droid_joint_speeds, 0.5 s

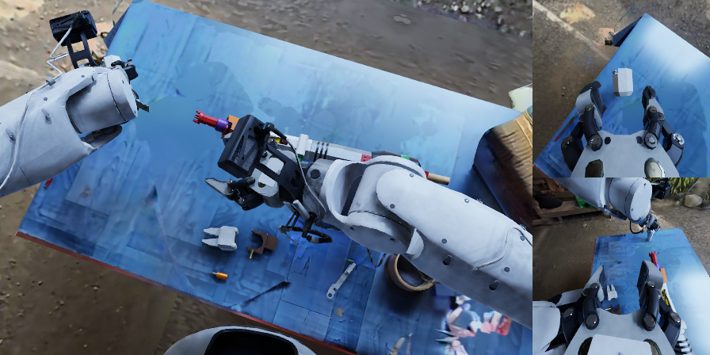R joints 12 -51 -13 -104 1 -12 14, 426 87 275, 19 91 -36, 97 -22 -6, 58. L joints 2 -48 9 -72 -28 56 -10, 634 371 116, 62 36 -70, 50 -86 0, 68. Camera 232 -15 857, 30 5 -95, 17 -98 0

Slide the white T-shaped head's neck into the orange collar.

[-0.70, 0.00, 0.11, 0.16, 0.25, -0.35, -0.93, 0.51, 0.00, -0.01, 0.01, 0.01, 0.01, 0.00, -0.01, 0.45]
